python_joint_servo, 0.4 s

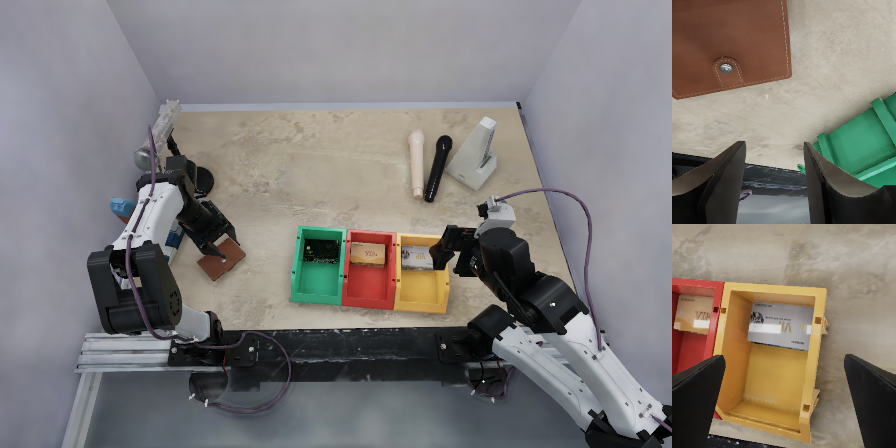R joints 34 22 36 -49 18 29, 171 -229 169, 81 20 -55, 6 -97 -25, 86. L joints 7 84 59 -64 11 -33, 224 282 93, 7 -19 -98, 63 -75 19, 38. Camera -176 25 933, 48 0 -88, -2 -100 0
right.servo_j([0.586, 0.382, 0.627, -0.852, 0.306, 0.500])
right.gripper.move(0.086)
left.servo_j([0.128, 1.458, 1.032, -1.110, 0.195, -0.580])
left.gripper.move(0.038)

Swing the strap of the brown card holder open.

left.servo_j([0.216, 1.707, 1.204, -1.291, 0.139, -0.573])
